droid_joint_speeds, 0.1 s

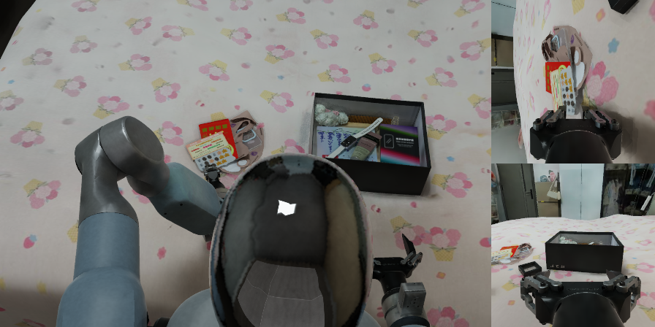R joints -97 79 33 128 9 -15 -3, 418 -209 147, 95 14 -29, 15 -99 0, 104. L joints -27 -75 116 -83 -92 31 -63, 634 209 18, 81 31 -49, -46 -18 -87, 27. Camera -176 15 1175, 59 7 -81, 12 -99 0

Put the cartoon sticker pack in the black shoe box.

[0.00, 0.00, 0.00, 0.00, 0.00, 0.00, 0.00, 0.00, 0.00, -0.04, 0.04, 0.04, -0.08, -0.02, -0.05, 0.80]
